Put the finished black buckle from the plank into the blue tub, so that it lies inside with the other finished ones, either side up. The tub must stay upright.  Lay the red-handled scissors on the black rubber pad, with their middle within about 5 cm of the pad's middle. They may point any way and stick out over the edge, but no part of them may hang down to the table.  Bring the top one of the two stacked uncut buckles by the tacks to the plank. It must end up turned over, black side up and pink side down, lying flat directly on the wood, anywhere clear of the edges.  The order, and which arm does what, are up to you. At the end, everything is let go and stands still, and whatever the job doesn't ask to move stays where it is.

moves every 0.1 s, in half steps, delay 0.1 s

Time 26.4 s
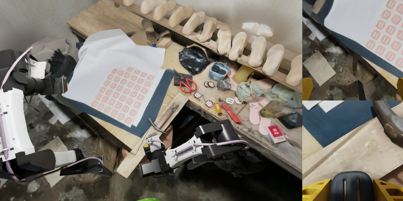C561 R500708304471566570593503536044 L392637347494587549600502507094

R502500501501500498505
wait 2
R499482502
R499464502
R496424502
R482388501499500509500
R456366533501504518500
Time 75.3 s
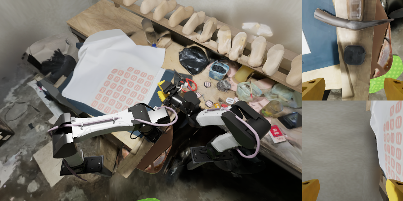C561 R508669364425501567502600500074 L497685312509599514577501436065

hold
hold
hold
hold
hold
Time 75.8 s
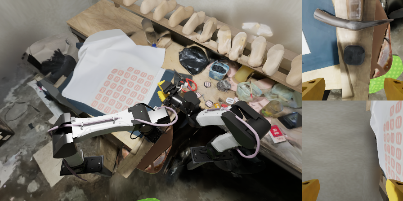C561 R508669364425501567502600500074 L497685312510599514577501436065

hold
hold
hold
hold
hold
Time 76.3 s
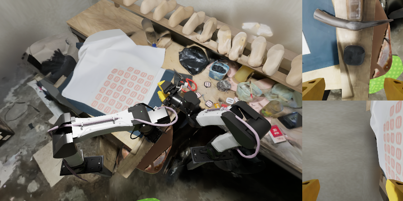C561 R508669364425501567502600500074 L497685312510599514577501436065

done
